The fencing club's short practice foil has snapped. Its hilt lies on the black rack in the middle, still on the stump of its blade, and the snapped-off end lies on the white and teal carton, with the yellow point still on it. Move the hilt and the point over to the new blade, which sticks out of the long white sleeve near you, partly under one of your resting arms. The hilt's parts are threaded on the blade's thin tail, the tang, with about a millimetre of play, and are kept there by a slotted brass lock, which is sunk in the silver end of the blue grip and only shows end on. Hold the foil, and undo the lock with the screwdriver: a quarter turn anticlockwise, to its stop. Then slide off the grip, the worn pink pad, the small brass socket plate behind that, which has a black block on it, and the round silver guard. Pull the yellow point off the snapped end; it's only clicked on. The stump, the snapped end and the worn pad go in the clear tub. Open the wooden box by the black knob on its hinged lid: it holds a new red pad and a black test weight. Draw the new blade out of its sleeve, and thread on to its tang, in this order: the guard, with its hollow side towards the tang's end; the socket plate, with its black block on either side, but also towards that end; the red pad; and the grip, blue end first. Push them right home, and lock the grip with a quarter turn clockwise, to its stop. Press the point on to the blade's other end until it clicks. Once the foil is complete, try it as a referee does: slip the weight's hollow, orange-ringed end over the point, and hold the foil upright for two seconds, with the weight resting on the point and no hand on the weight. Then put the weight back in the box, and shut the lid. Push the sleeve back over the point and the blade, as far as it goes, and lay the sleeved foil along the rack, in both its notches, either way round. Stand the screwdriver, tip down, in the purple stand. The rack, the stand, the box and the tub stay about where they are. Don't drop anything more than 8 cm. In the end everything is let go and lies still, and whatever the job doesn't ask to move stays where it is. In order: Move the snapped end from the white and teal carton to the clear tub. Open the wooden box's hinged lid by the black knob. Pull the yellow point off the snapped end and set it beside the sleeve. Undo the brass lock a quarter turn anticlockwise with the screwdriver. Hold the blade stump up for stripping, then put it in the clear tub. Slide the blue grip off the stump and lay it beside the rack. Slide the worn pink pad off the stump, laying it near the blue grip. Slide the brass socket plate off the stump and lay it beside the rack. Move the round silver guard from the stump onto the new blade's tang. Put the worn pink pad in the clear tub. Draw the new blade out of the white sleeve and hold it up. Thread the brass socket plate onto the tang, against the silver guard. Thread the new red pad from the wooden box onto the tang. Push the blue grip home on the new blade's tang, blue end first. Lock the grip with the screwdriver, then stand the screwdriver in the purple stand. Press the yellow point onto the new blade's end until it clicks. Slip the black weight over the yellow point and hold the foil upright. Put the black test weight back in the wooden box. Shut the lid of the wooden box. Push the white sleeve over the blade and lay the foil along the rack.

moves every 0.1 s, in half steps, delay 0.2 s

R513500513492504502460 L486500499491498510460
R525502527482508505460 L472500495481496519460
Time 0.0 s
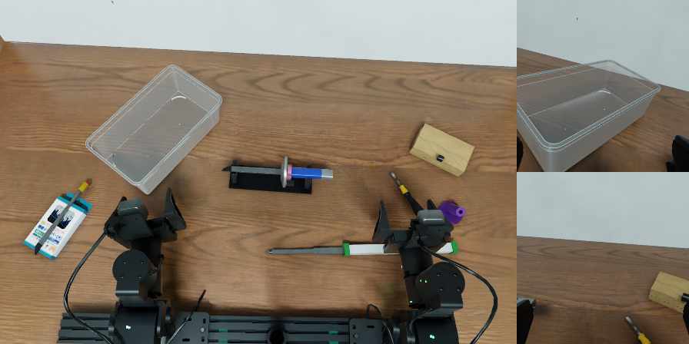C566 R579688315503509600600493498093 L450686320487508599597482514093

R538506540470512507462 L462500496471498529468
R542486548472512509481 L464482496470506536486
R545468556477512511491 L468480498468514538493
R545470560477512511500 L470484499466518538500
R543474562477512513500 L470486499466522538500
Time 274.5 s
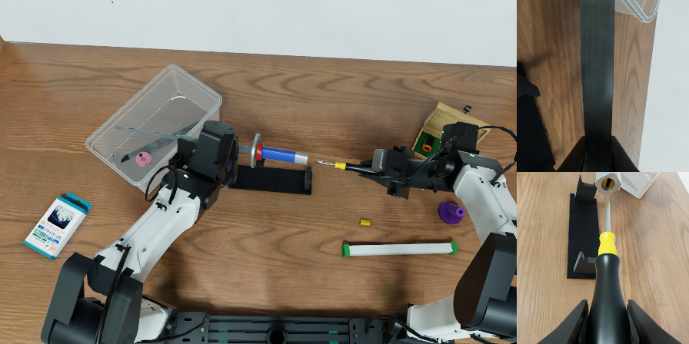C566 R562695335422552535518466592025 L490696352516568571511427567014

hold
hold
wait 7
R498502496498504500490 L495498510492504502490
R492502490494508502490 L489496523486506505490
R485504479490514504490 L489492529480510505490
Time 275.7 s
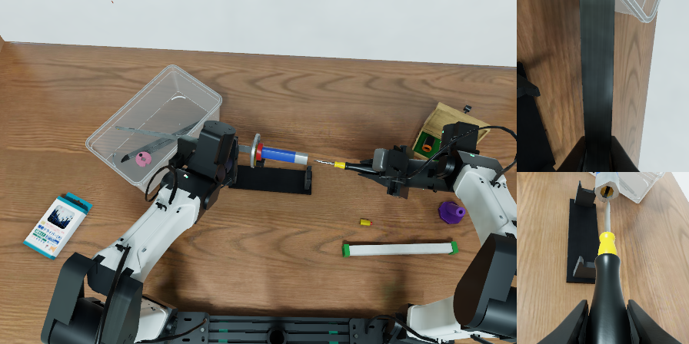C566 R561694335421551535518465592025 L490696351516569571512427568014

R478502469486516507490 L494482542482514505490
R474500465482518507490 L496484538482518503490
R476502469480520507490 L498490532480520503490
R483506477482516507490 L501494526486516501490
R485508481482516505490 L503494526488516501490
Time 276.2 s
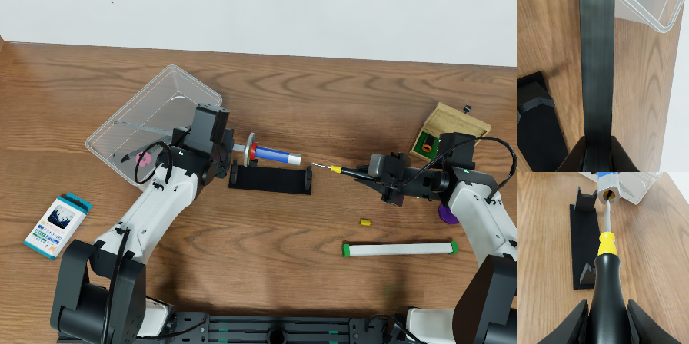C566 R558694332422550539525468591025 L487696353515580559519440577014

R485508485484514505490 L503494522488514501490
R483506483486512503490 L499496524486512501490
R487504487488512503490 L501496522490510500490
R488506493490510500490 L501498518488512501490
R486508497492508500490 L502498510484514501490
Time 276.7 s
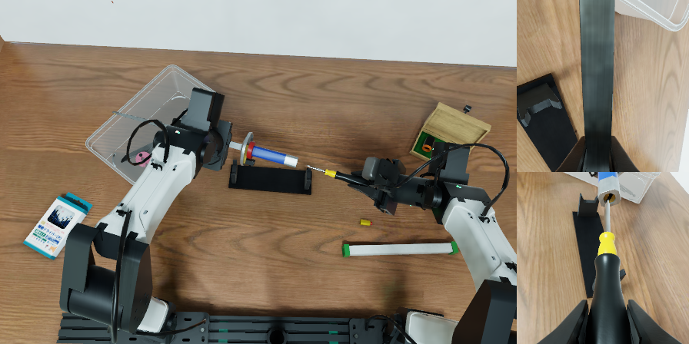C566 R555694328423550541533475591025 L486696355516585549526448581014

R484508499494506500490 L502500508484514501490
R490508497494504500490 L505498514490512498490
R496506496496504498490 L505498514494508496490
R498506496 L503500514496504496490
R498506496 L503500512496504496490
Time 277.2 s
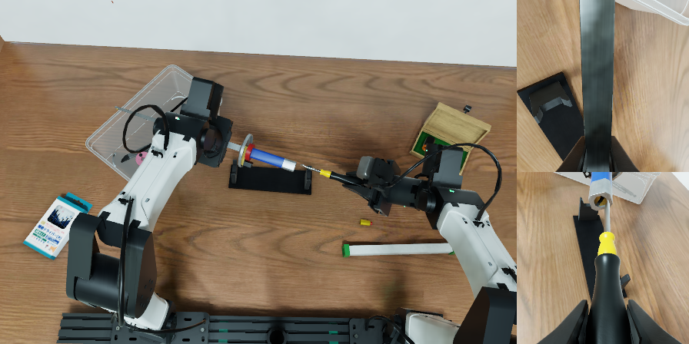C566 R552695328424550541535478591025 L486696354516589542532455584014

R498504496 L503500512
R498504496 L503500512
L502502510
L502500506
hold
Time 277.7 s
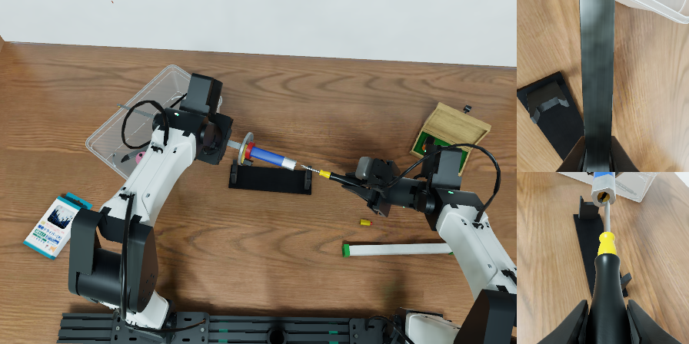C566 R552695328424551542536478591025 L486696355518590540533456584014

hold
hold
hold
hold
R492500502
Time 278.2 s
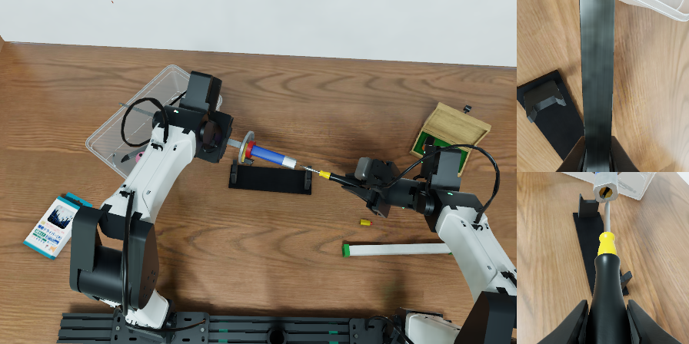C566 R552695328425551542536479591025 L486696356519590540533456584014

R486498503
R484500503
R490500502
R496502502
hold
hold
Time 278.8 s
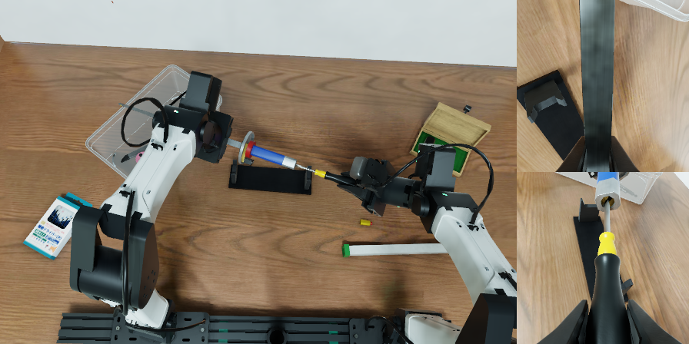C566 R550695329425551542535478591025 L486696356519590539533456584014

hold
hold
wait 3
R496500500
R494500502
R492502502
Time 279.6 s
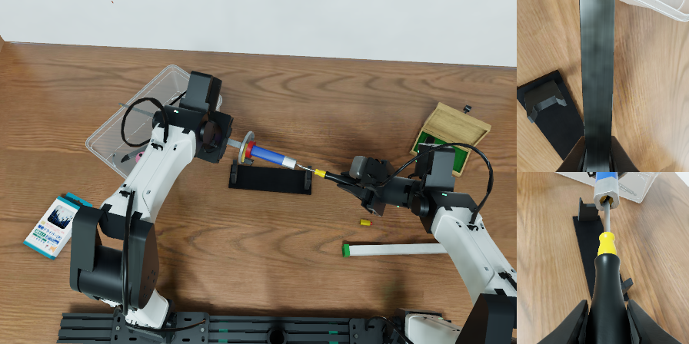C566 R550695329425551542536478591025 L486696356519590539533456584014

R492502504
R492502502
R494504504
R496504502
R498504502
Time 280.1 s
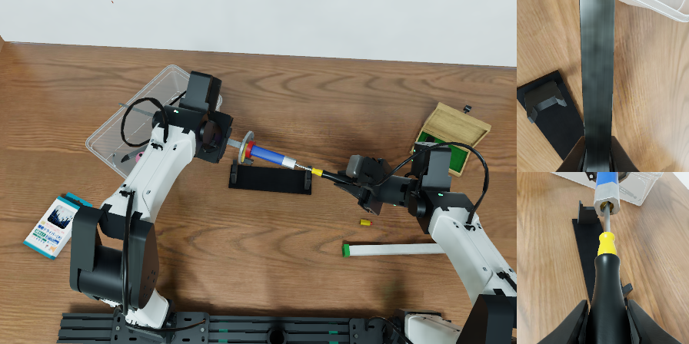C566 R548695329425551542536477591025 L486696356519590540533456584014

R498504500
hold
hold
hold
hold
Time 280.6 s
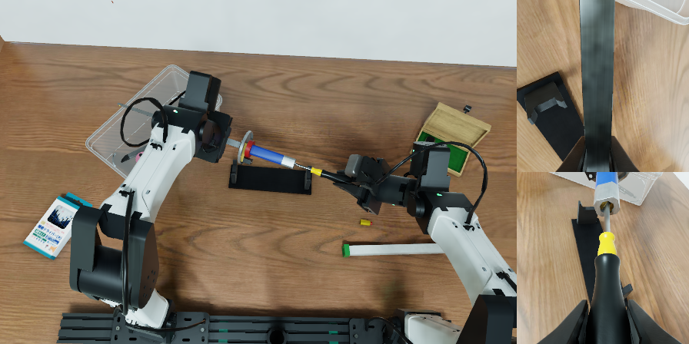C566 R548695329425551542536478591025 L485696356518590540533456584014

hold
R496494506494500504490 L500502494508500498490
R495486514488500507490 L497504488514498493490
R497484516477502513490 L497506484527498489490
R497478516467502520490 L495500478535496484490
R497474514463502524490 L497494476539496482490
R495472512461502526490 L497496476539496478490
R497472512461502528490 L499500476539498476490
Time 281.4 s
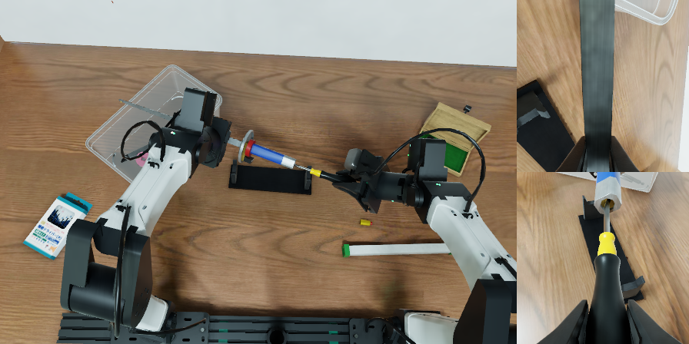C566 R547697329424555535539495592025 L486697358523580556531440574014

R497474512461502528490 L501500476539498476490
R498474510461502528490 L503500476537498476490
R498472510461502530490 L503498476537500476490
R499472512461502530490 L501506478537500476490
R499472514461502530490 L501514478535500476490
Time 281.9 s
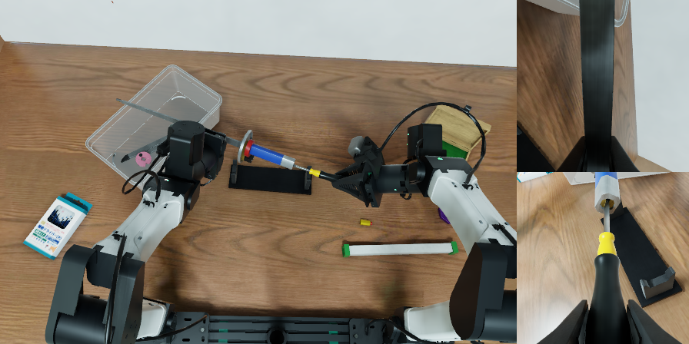C566 R547696328418554519540530586025 L486696358530554579521416550014

R497476514463502528490 L501518478533500476490
R497480512463502528490 L503526478529500475490
R492486504461502526490 L501518482529500475490
R490490500461502526490 L502506490529500475490
R490490500475500521490 L498504492517498481490
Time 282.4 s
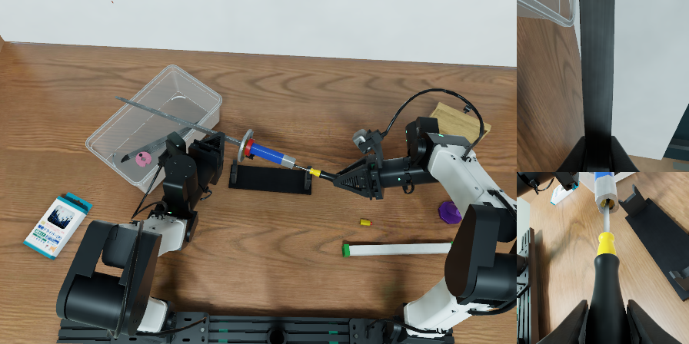C566 R547695328411546505536562570025 L486694357535519592509402517014

R490490502487500517490 L496504492507498486490
R490488502497498512490 L495500488501498488490
R492486504500498510490 L495496488502498490490
R490488497506498506490 L496480492500498494490
R488488491510496503490 L496466496
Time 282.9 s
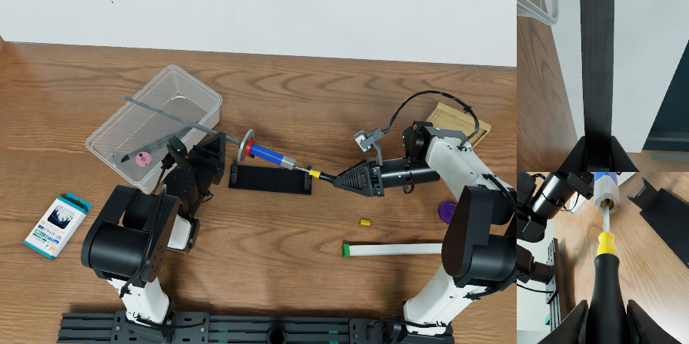C566 R546695327408540499532575558025 L486695358537506593502400506014

R485488489514496501490 L496478492490498498490
R486484491518496499490 L496486490488498503490
R502480496516498501490 L498478494
R516478501512500503490 L502472498
R518480505510500503490 L504470500510500500490
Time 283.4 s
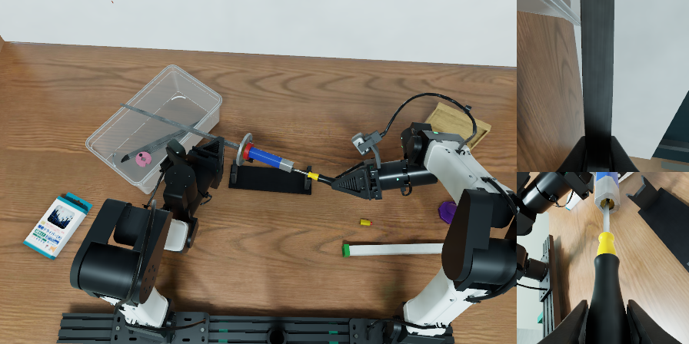C566 R546696326409541500532571562025 L485698357536518592503402518014

R524480505512500503490 L502470502510500500490
R526480505512500503490 L498472502510498500490
R528482507514500503490 L494470504510496500490
R525484511516500501490 L494474504508496500490
R527488513516500501490 L496480504508496500490
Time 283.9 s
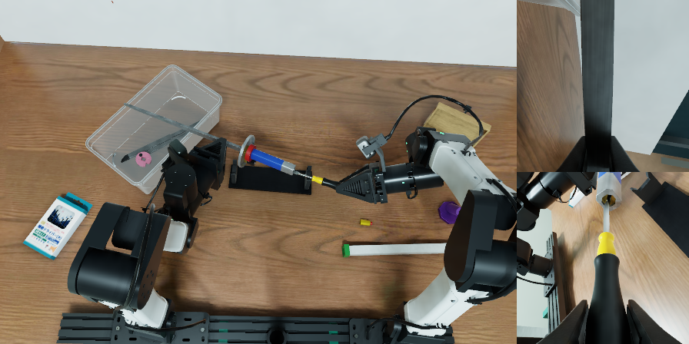C566 R548695323409541499532573561025 L486698356538518591503402519014

R527488513512500501490 L498488502
R529490513512500501490
R527492513512500499490
R523494515512500499490
R517492515512500499490
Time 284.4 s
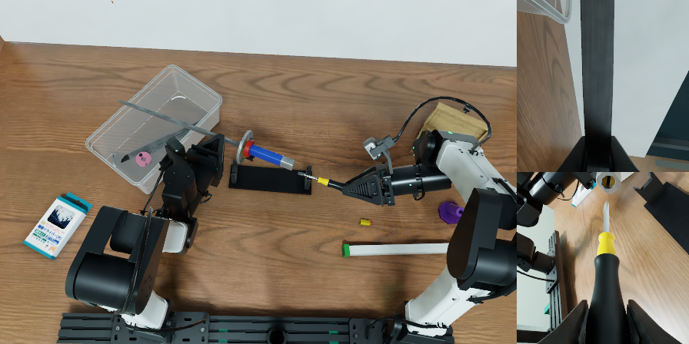C566 R551694322408540499530572563025 L485695357536515592502401515014

R515492517510502500490
R513492515508502500490
R513492515508502500490
R513492515508502500490
R511494513
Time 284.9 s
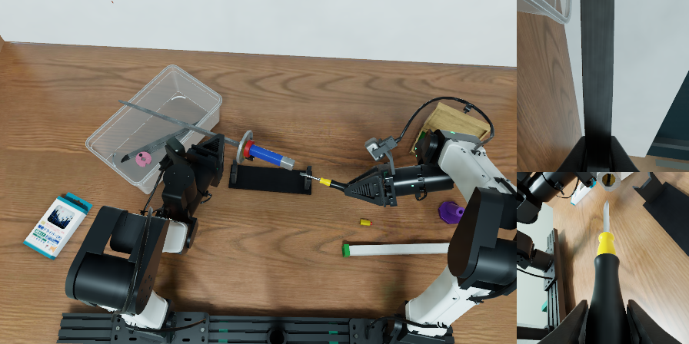C566 R552694322408540500530570564025 L485695357536515592502401515014

R506496508
R502500504
hold
hold
hold
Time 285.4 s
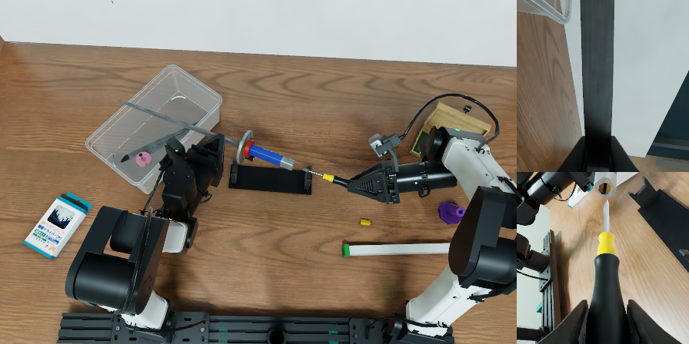C566 R553693324408540501531568566025 L485695357536515592502401515014

hold
R517498487496504492490
R537496474493508482490
R561492471495514470490
R575484470496516460490
R559486471494512466490
R561494469490512462490
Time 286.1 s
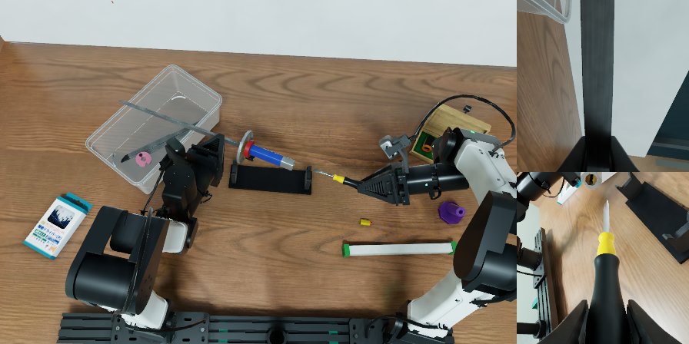C566 R560693323412548506540566563025 L485695357536515592502401515014

R569496469488514459490
R559492475492512464490
R565490473494514462490 L506502498486500505490
R573492468490516458490 L512500495474500509490
R561490473492514464490 L510484496484500507490
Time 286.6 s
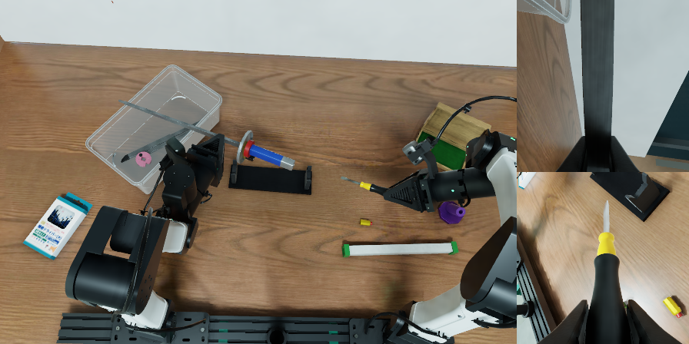C566 R573692318425565510558559556025 L486696357536517592503402517014

R567490473492514460490 L506458506490498504490
R573490468490516458490 L502464508480494507490
R563490473492516464490 L500474504482494507490
R567488471492516460490 L502466506484494507490
R573488468490518458490 L502470508478494509490
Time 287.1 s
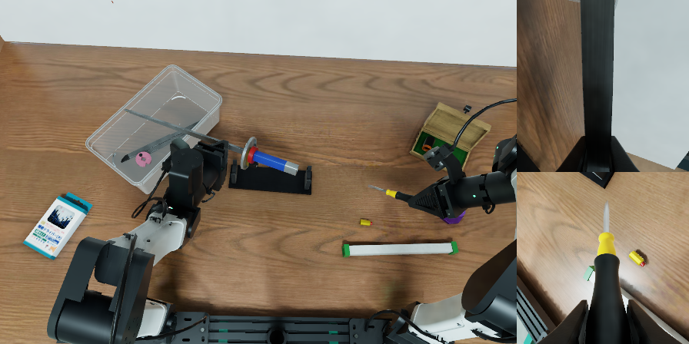C566 R586691314441580511574547547025 L488698354535541584510409540014

R563488471492516464490 L500472506482494507490
R569488469492516460490 L502474510482494505490
R576488466490518458490 L502484508474492507490
R565486473492516462490 L502488506480492505490
R571486470492518460490 L502488508478492505490
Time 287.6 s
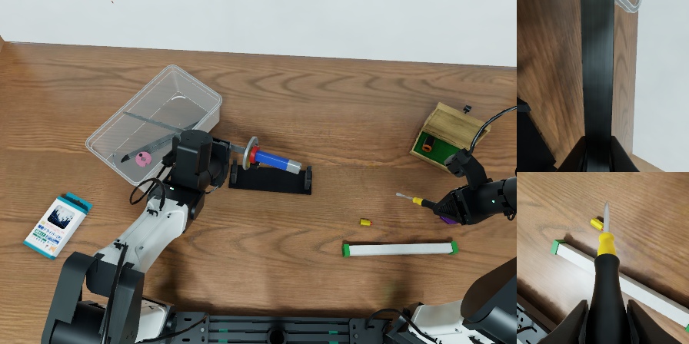C566 R598691309460591511586533538025 L488698353529560575517420558014

R579484468492518456490 L500500504466490510490
R569484473494518462490 L500506504470492507490
R575482472494518458490 L504500508472492507490
R581482470492520454490 L502500504466490510490
R569480475494518460490 L502504504472490507490
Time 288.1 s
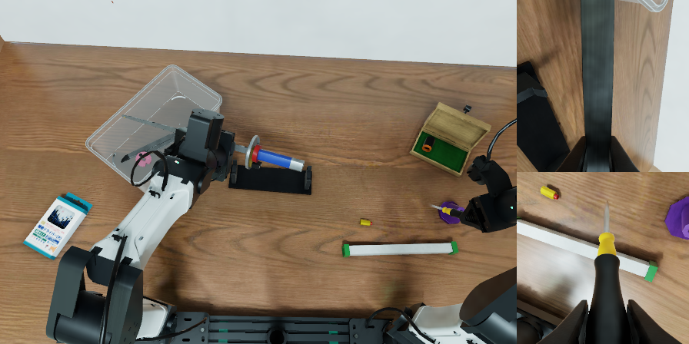C566 R611690304480598507594517529025 L489696352523575562521434572014

R561498477490516464490 L502502506474490507490
R553514481490514468490 L500506500472492509490
R547524482489514473490 L500508502472492509490
R529528475485514483490 L500508504480492507490
R517528483487512489490 L498510500478492507490
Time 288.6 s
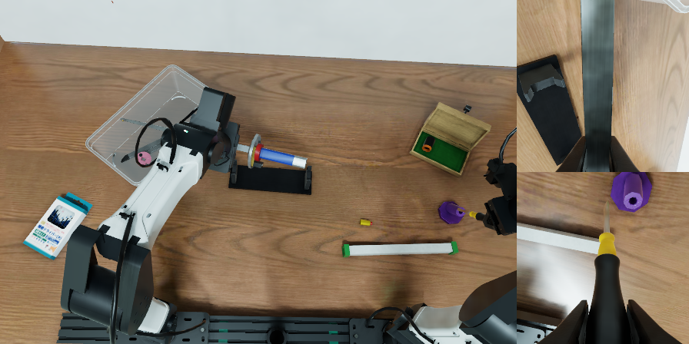C566 R623690303500600505597498522025 L490695352516588546523452585014

R514528495494510490490 L496510496474492507490
R510528502496508494490 L496512498474492507490
R504528500494506496490 L496512500478492507490
R502526498494506496490 L496514498482492507490
R498522494494506496490 L496508494480492507490
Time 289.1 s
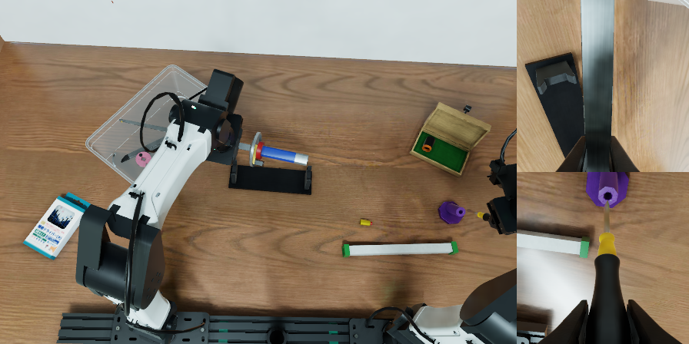C566 R627693304507600504598492519025 L491694352511594533523465591014

R496520492494504498490 L494504492476492507490
R494518490494504498490 L494500494474490509490
R494516492494504498490 L496504496480492507490
R494516492494504498490 L496512498486492505490
R494516492494504498490 L494516494490494504490
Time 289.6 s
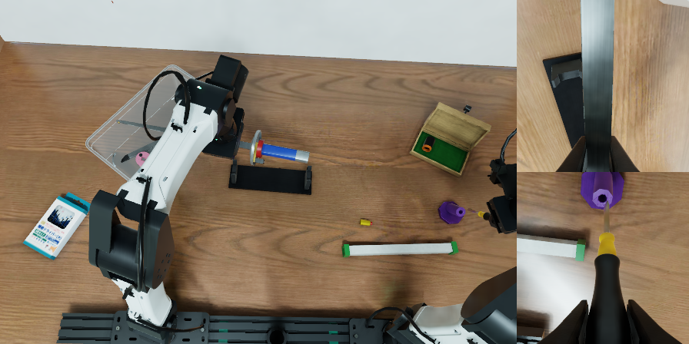C566 R628694304508600504598492518025 L491691351507597523522476595014

R496512492494502498490 L494518490490494504490
R498506496 L494520490490496504490
L494520490490496504490
L494516494492496502490
L496510496494496502490
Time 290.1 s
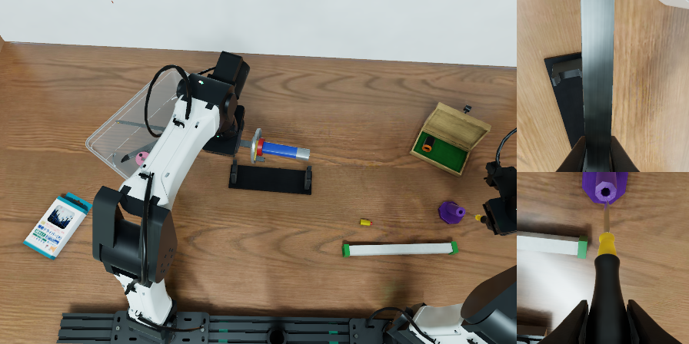C566 R627696303508600501598492517025 L491692352506598521521478595014

L498504498
hold
hold
hold
hold
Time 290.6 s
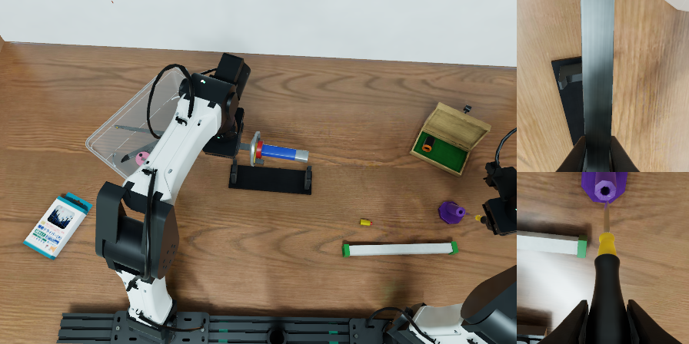C566 R627696303509600501598491516025 L490693351505598518520482596014

hold
R500506504
R500510508502498500490
R500516510500496502490
R500520510
R500516508
R498510504
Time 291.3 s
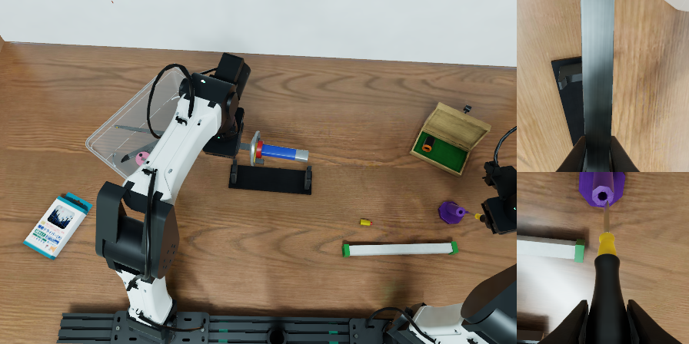C566 R628697304510600502598490517025 L490693351505598518519482596014

R498502502
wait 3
R498506502
R500510506
R498514508
R498516506
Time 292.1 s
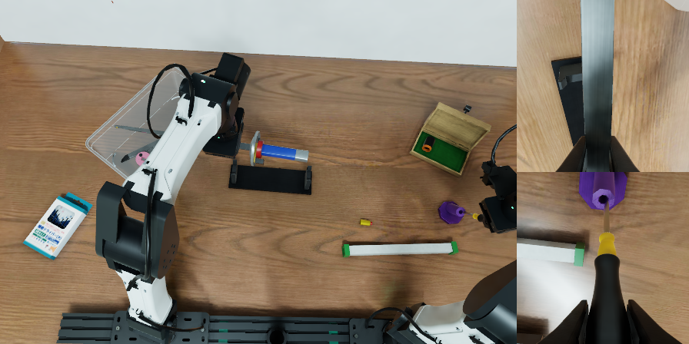C566 R628699305509600501598491518025 L490693351505598518519482596014

R496516506
R496520506
R496518504
R496518498
R494516498
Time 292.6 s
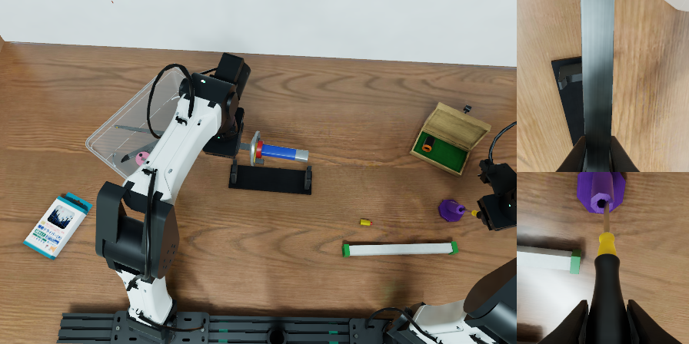C566 R628700307510599503598489519025 L490693351505598518519482596014

R494516496
R494516498
R494516496
R494516496
R496516496
R496516496
R496516496
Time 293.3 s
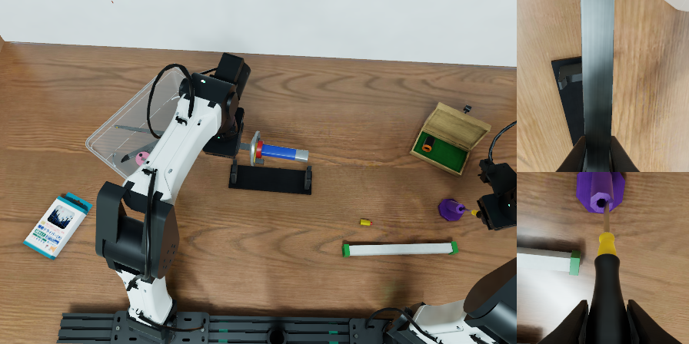C566 R628700307510599503598489518025 L490693351505598518519482596014

R496516496
R496516496
R494516496
R502490492500500500490
R509464488506502496490
R503464478500500500490
R499466474498498502490
R503466484
R512464495508498496490
R512464499508498494490
R512464499510500494490
R514464501510500494490
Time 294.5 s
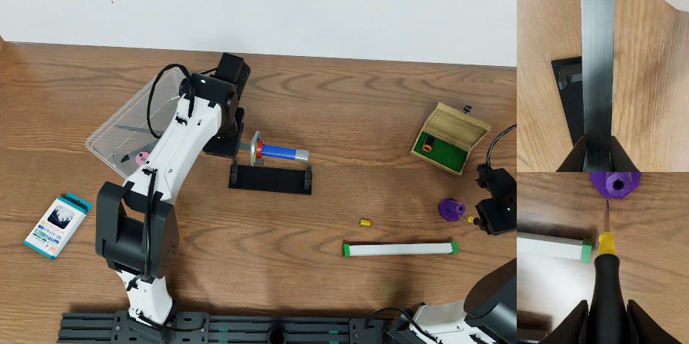C566 R626701304506600498598494519025 L490693351505598518519482596014

R512468505508498494490
R509474514508498494490
R507482518508496496490
R503488518506496498490
R503488518504496498490
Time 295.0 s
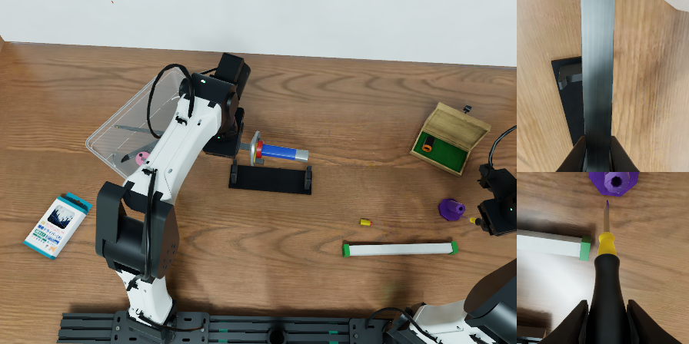C566 R627700303506600498598494519025 L490693351505598518519482596014

R507486520506498496490
R509486524508498494490
R507488522506500496490
R505490520506500496490
R505490518506500496490
R505490516
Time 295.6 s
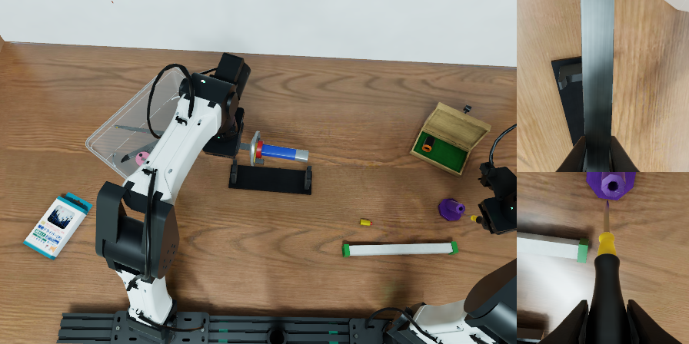C566 R627699304507600499598493519025 L490693351505598518519482596014

R505492516
R505490516
R505492514
R504494508
hold
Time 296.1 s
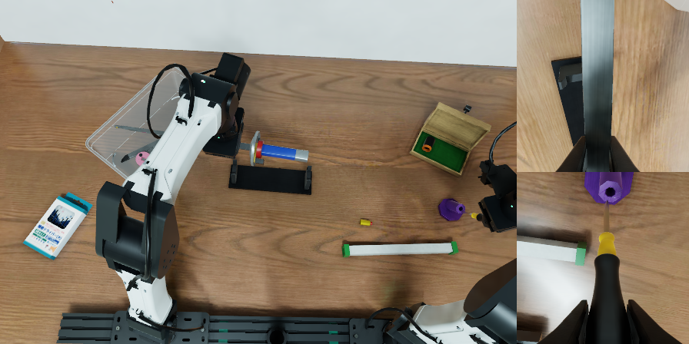C566 R627698306509600500598491520025 L490693351505598518519482596014

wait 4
R500504504
R500508506
R498512508
R498512506
R498510502
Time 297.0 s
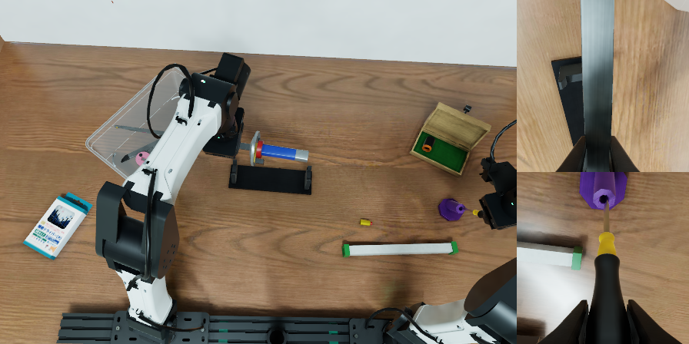C566 R628699307510600502598490519025 L490693351505598518519482596014

R496508498
R496506496
R496506496
R496506496
R496506496
R496506496
R496506496
R498506494
R498506494
R498506494
R496506494
R498504496
hold
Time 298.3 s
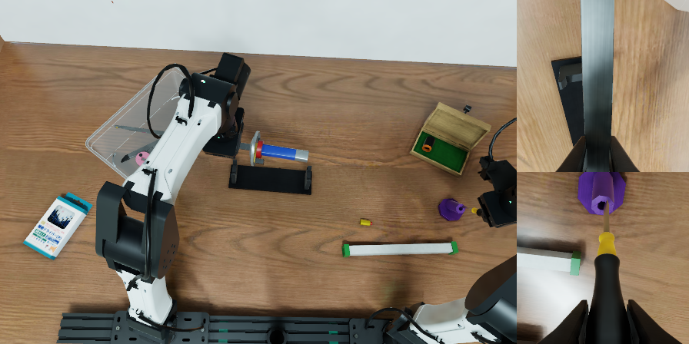C566 R628699308510600502598490519025 L490693351505598518519482596014

hold
hold
R498500498
R498502496
R498502496
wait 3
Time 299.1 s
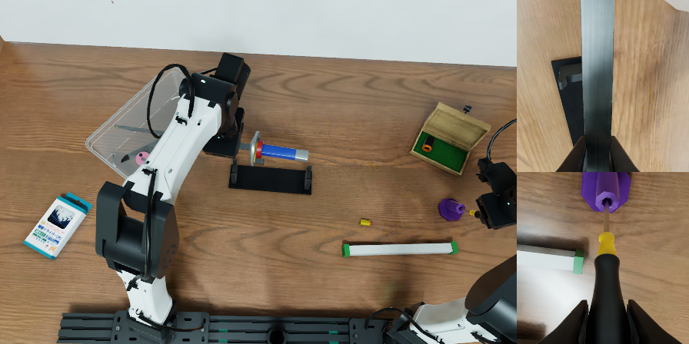C566 R627700307509600501598491519025 L490693351505598518519482596014

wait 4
R500498502
R500500502
R500502502
R498504502
hold
hold
hold
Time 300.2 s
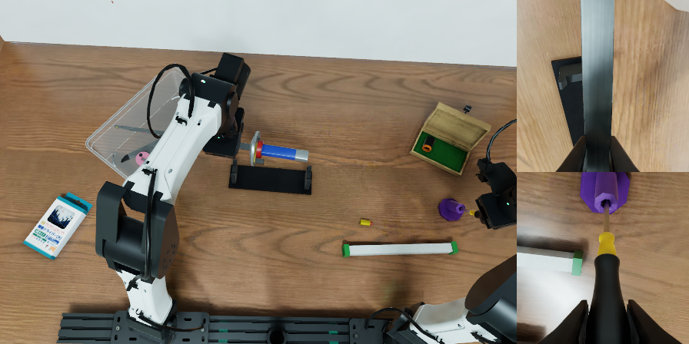C566 R628701308509600501598491519025 L490693351505598518519482596014

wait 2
R498506506
R500510508
R498516510
R501522512
R499526512
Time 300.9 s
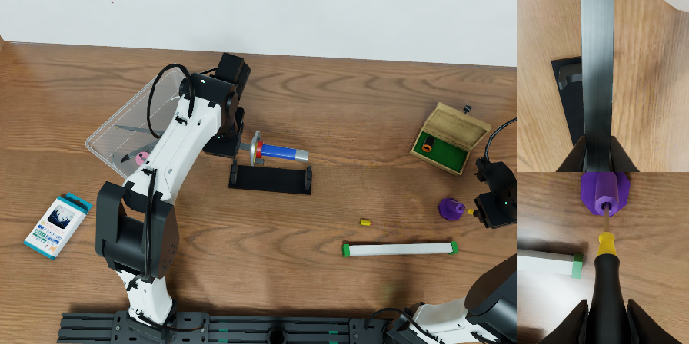C566 R627702308510600502598490520025 L490693351505598518519482596014

R498530510
R498524506494500504490
R498524506494500504490
R500524508
R500524508
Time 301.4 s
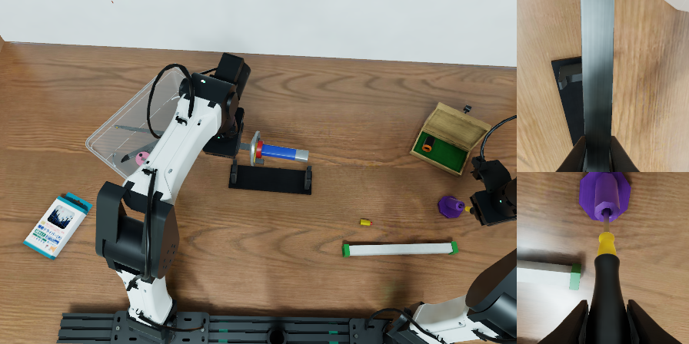C566 R627704311510599503597489520025 L490693351505598518519482596014

R500524506
R498526506
R498524504
R498520502
R498514500
